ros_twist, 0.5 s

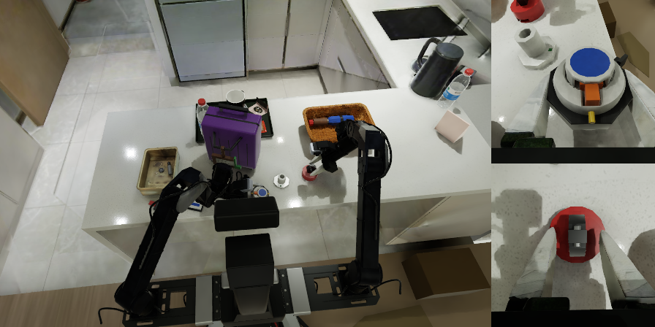R 434 -296 47, 3 58 -81, 100 -5 1, 41. L 337 -67 48, -2 -92 -39, -99 8 -14, 68. Camera -155 9 1018, 55 -3 -83, -9 -100 -2

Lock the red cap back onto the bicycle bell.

right_twist: {linear: {x: -0.001, y: 0.000, z: 0.001}, angular: {x: 0.00, y: 0.00, z: 0.00}}
right_gripper: {position: 0.040}
left_twist: {linear: {x: 0.000, y: 0.000, z: 0.000}, angular: {x: 0.00, y: 0.00, z: 0.00}}
left_gripper: {position: 0.027}
